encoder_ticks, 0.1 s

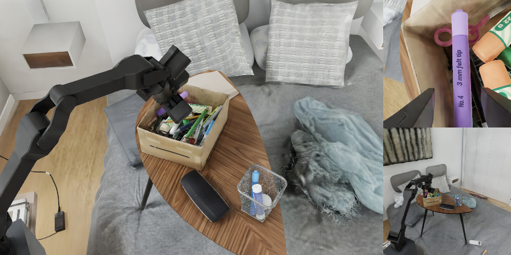R joints 9 136 129 -52 -24 7, 557 156 131, 40 48 -78, 24 -88 -41, 33. Camera 243 -529 799, 34 59 -73, 86 -51 -1
2146,3593,3514,1454,1773,2129,33

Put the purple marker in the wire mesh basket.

2146,3592,3514,1454,1773,2129,32
